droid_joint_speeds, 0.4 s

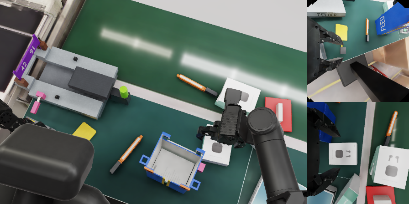R joints -47 -65 56 -93 -135 69 -61, 372 -343 61, 1 0 -100, 10 -99 0, 108. L joints 99 86 57 -149 7 22 -45, 143 172 90, -16 -48 -86, -95 31 0, 54. Camera 51 -217 1200, 32 11 -94, 34 -94 0

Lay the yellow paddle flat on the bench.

[0.00, 0.00, 0.00, 0.00, 0.00, 0.00, 0.00, 0.00, 0.05, 0.19, -0.06, 0.06, 0.04, 0.08, 0.17, 0.50]
